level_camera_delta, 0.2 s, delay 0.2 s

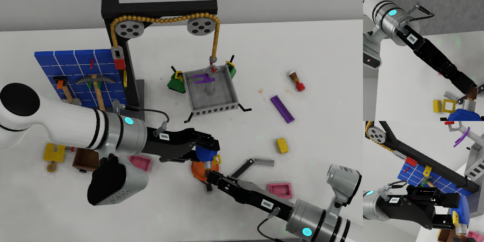R 58 681 187, -88 15 46, 33 88 34, 11. L 36 666 232, 78 62 8, -61 78 -14, 42. Camera 794, 0 92 40, 100 0 0

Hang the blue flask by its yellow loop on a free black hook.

R500498505500500500489 L500500499500500500488
